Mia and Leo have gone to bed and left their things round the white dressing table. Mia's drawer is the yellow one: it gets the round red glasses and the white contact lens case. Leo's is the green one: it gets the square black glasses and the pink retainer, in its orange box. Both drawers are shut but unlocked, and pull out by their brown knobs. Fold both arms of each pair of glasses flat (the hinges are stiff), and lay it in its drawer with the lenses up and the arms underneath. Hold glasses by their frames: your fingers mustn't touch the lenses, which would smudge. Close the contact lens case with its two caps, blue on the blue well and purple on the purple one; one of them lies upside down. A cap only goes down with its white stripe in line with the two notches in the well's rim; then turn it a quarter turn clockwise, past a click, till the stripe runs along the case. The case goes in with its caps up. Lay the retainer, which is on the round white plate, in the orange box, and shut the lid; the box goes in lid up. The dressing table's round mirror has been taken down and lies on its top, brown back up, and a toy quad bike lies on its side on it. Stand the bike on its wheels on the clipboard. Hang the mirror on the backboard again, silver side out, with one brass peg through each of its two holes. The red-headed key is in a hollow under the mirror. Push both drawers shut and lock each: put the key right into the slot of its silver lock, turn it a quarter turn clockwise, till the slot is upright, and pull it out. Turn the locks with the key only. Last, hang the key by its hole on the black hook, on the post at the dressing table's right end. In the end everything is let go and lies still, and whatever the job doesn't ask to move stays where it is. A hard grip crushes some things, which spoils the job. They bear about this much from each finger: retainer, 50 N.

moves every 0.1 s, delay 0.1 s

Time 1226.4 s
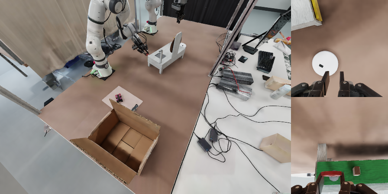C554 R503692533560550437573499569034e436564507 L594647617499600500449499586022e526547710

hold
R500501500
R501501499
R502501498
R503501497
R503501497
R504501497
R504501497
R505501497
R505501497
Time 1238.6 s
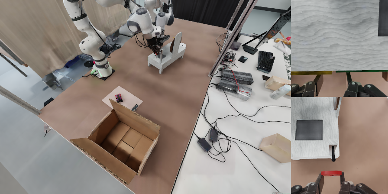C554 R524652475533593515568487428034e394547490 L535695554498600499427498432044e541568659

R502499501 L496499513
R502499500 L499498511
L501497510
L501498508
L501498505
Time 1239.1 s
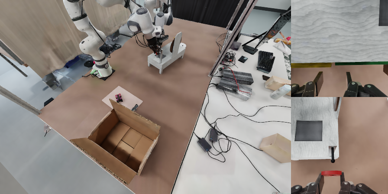C554 R524651475534593515568487428034e394547490 L533695557499600500427499432044e540568660

L501499503
hold
hold
hold
hold
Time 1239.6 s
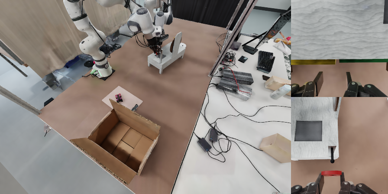C554 R524651475534593515568487428034e395547490 L534694558500600500427500431044e540567661

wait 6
L502503493
L506505487
L508506484
L508507482
L508507482
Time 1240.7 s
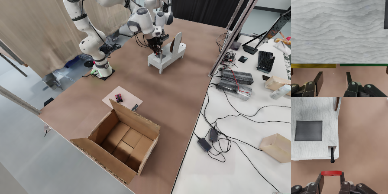C554 R524651475533593516568488428034e395547490 L535694557500600500428500430044e540567660

L508507483
L506506486
L504505489
L502505492
L502504493
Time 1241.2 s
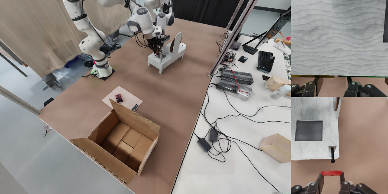C554 R524651475533593516568488428034e395547490 L537695554500600501429500430044e541570658

L502504494
L502503495
L503501495
L503500496
L504499496
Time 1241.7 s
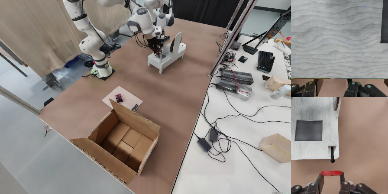C554 R524651475533593516568488428034e395547490 L537696553499600501428500431044e541571657

L504499496
L504499496
L504499496
L504499496
L504499496
L504499496
L504499496
L504499496
L504499496
L504499496
R502501501501500499490 L497497502
R504502502502499497490 L491495509
R505503503502499497490 L488492512
R506503504502499497490 L485488515
R507503504 L485481518
R507503505 L486474520
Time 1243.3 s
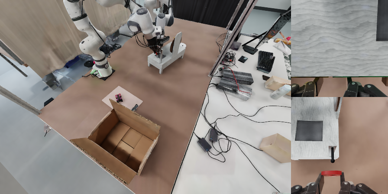C554 R524651475533593516569487429034e395547490 L535695553499600501427500432044e541570657

R507503505 L486460524
R507503505 L485449529
R507503505 L490447540501495500500
R507503505 L497450549501492500500
R507503504 L509460563502487500500
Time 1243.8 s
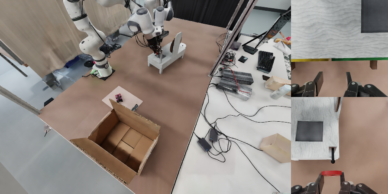C554 R525651476534593517569487429034e395547489 L533682554500600499427499431044e538564664

R505504502 L518469574502483500500
R503503500 L526474586502478500500
R501502499 L531475594501475500500
L533474599501473500500
L534473601501472499500
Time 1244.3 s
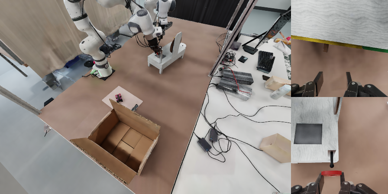C554 R526652476535592518569487429034e396547489 L543670573499600500442499418044e534553682

L533472602501471498500
L532473601500471498500
L530474600500471499500
L529476599500471499500
L525479592500473499500
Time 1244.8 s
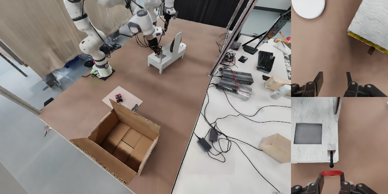C554 R526652476535592518569487429034e396547489 L560659602499600500471500404044e524547706

L522482584500475499500
L514487570499479499500
L509491558499482499500
L500498541500487500500
L494503528500491500500
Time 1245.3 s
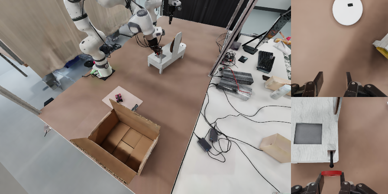C554 R526652476535592518569487429034e396547489 L571651623500600500493500400044e514548723

L490506519500493500500
L490508515501495501500
L490508513501495501500
L491507513501495501500
L492506511500496500500
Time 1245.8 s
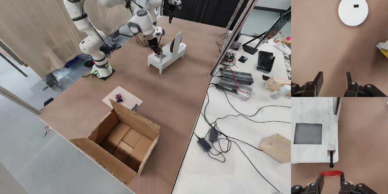C554 R526652476536592517569487429034e396547489 L571651628500600500498500400044e511549726

L495503508
L497500505
L499499502
hold
L501500498
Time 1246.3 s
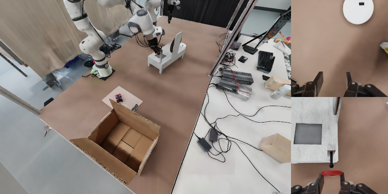C554 R526652476536592517569487429034e396547489 L569652631500600500501500400044e508550729

L502501497
L502501497
L502501497
L501501497
L501501497
L501501497
L501501497
L501500497
L501499497
L501499498
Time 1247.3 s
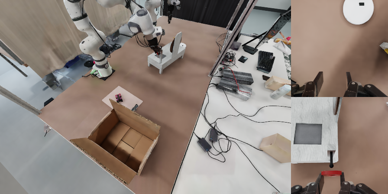C554 R526652476536592517569487429034e396547489 L569652631500600500501500400044e508550729

L501499498
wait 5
R500500501
R501500502
R501500502
R502500503
R503500504
R504500505
R505500506
R507500507
R508500508
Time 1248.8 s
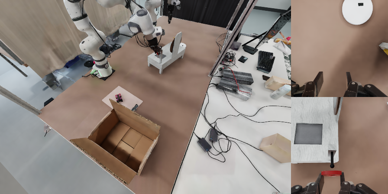C554 R526652477536592518569487429034e396547489 L570652630500600500501500400044e509550728

R509500508
R510500507
R511500507
R511500506
R511500504
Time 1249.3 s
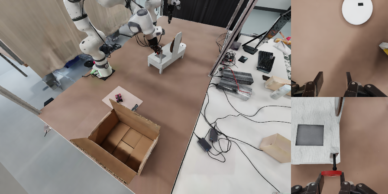C554 R526652478535592518569487429034e396547489 L570652630500600500501500400044e509550728

R511500503
R511500503
R511500503
R511500503
R510501503
R509501503
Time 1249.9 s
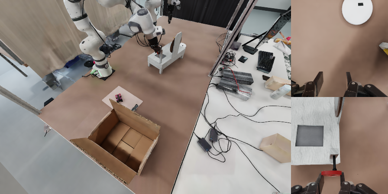C554 R527652479535592518569487428034e396547489 L570652630500600500501500400044e509550728

R507501503
R504501500
R501500497
R498500496
R497500496
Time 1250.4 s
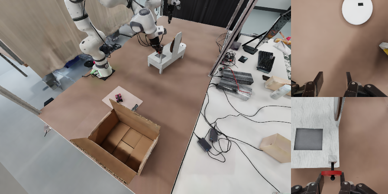C554 R530652480535592518569487429034e399547488 L570652630500600500501500400044e509550728

R497500496
R497500496
R497500496
R497500497
R497500498
R497500499
R497500500
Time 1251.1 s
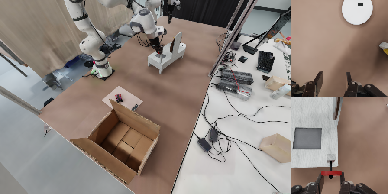C554 R530652479536592518569487428034e399547488 L570652630500600500501500400044e509550728

R499502502
R500503503
R502503505
R504504507
R506505508
R507506510
R507506509
R506505508
R506504507
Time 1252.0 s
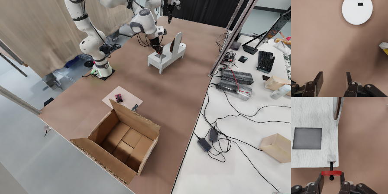C554 R530653480535592517569487429034e399547488 L570652630500600500501500400044e509550728

R505503506
R505502506
R505502506
R505502506
R504501504
R503500502
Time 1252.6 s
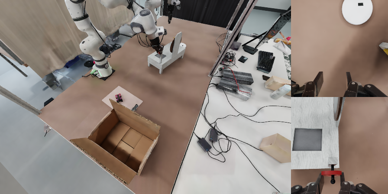C554 R531654481536592517569487429033e400547488 L570652630500600500501500400044e509550728

R502500501
hold
hold
hold
hold
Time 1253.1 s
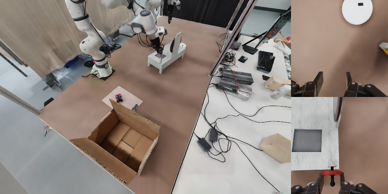C554 R531654482536592517569487429033e401547487 L570652630500600500501500400044e509550728

hold
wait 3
R499500500500500501525
R499500500500500501525
R499500500501500501525
R499500500501500501517
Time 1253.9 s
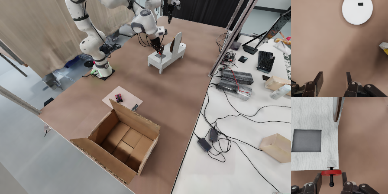C554 R532654481536592517569487428045e401547487 L570652630500600500501500400044e509550728

R499500500501500501508
hold
hold
hold
hold
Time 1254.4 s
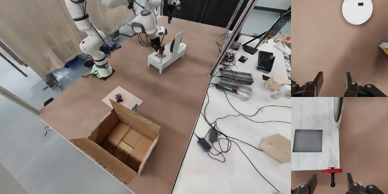C554 R531654482535592518569488429058e401547487 L570652630500600500501500400044e509550728

hold
hold
hold
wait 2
R497491499
R493482497
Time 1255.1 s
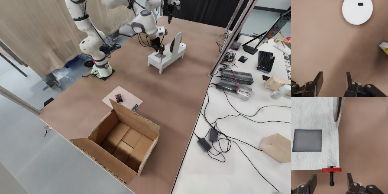C554 R531654481535592518569488428058e401547487 L570652630500600500501500400044e509550728

R490474495
R486468494
R481466492
R478467490
R470467483
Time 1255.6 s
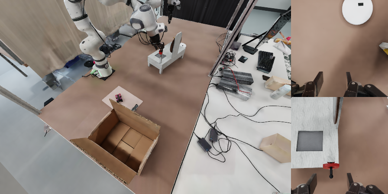C554 R530647480534592519569489428058e397547488 L570652630500600500501500400044e509550728

R464468477
R464473476
R465479478497499498500
R473490486497498499500
R480498493497498499500
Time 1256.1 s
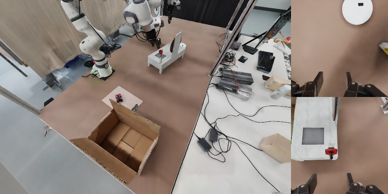C554 R521634472535592519568490427058e386547491 L570652630500600500501500400044e508550728

R486503497497498499500
R489504498497498499500
R490504498497498499500
R491503498497499499500
R493502498
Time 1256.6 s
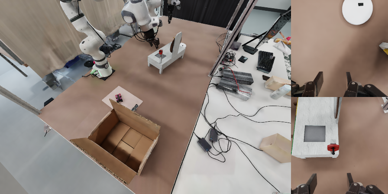C554 R518634471535592519568489428058e383547492 L570652630500600500501500400044e508550728

R495500498
R498500499
R501500499
R502500499
R503501500
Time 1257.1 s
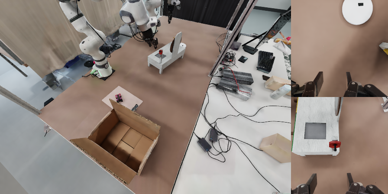C554 R516634471535592517569487428058e381548493 L570652630500600500501500400044e508550728

R503501501
R503501501
R502501502
R502501502
R502501501
R502501501
R502501500
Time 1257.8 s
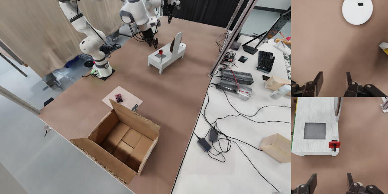C554 R516634471536592517569487428058e381548493 L570652630500600500501500400044e508550728

R502501500
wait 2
R501499500
R501498500
R501498500
R501498500
R501498500
R501498500
hold
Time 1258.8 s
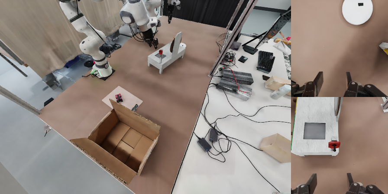C554 R517635471536592517569487428058e381548493 L570652630500600500501500400044e508550728

hold
hold
hold
hold
hold
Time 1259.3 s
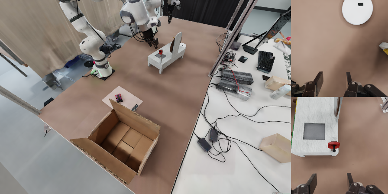C554 R517634471536592517568487428058e381548493 L570652630500600500501500400044e508550728

hold
hold
hold
hold
hold
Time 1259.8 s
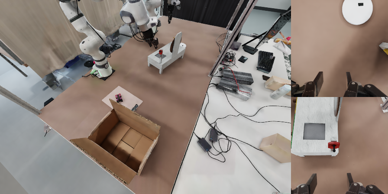C554 R517634471536592517568487428058e381548493 L570652630500600500501500400044e508550728

done
